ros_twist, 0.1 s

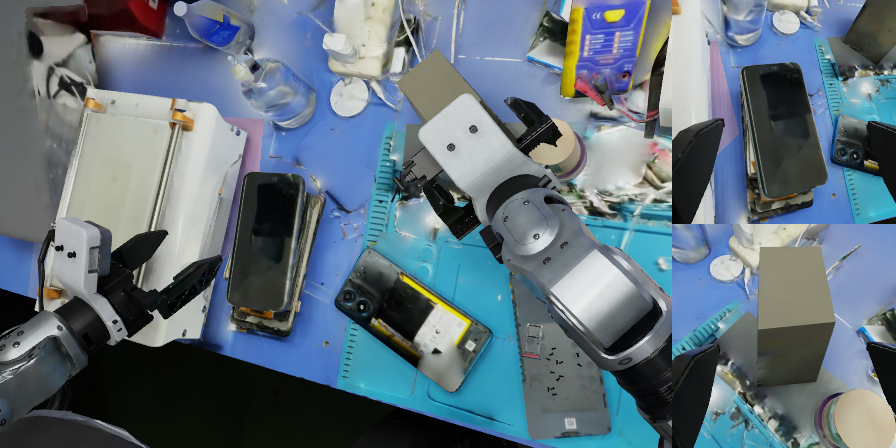R 327 -35 122, 62 53 -58, 64 -77 -1, 82. L 209 228 161, 66 -35 -66, -27 -94 22, 82. Camera 170 -197 718, 12 43 -90, 10 -90 -42

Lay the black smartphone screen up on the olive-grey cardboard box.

right_twist: {linear: {x: 0.000, y: 0.000, z: 0.000}, angular: {x: 0.00, y: 0.00, z: 0.00}}
right_gripper: {position: 0.082}
left_twist: {linear: {x: -0.035, y: -0.029, z: -0.125}, angular: {x: 0.32, y: -0.24, z: 0.42}}
left_gripper: {position: 0.082}
